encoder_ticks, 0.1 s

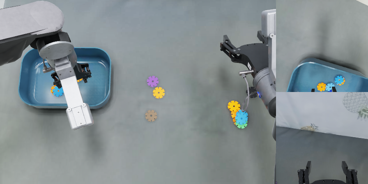R joints -8 11 2 -126 10 61 5, 469 -208 176, 82 14 -56, 16 -99 -1, 70. L joints -101 40 127 -99 2 -13 -62, 382 184 90, -2 4 -100, -36 93 4, 40. Camera 147 -3 864, 27 4 -96, 4 -100 -3
1954,2178,2067,610,2160,2739,2100,70,894,2508,3494,922,2073,1900,1342,40

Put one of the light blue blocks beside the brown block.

1954,2178,2067,610,2160,2739,2100,70,897,2572,3539,938,2156,1815,1390,41
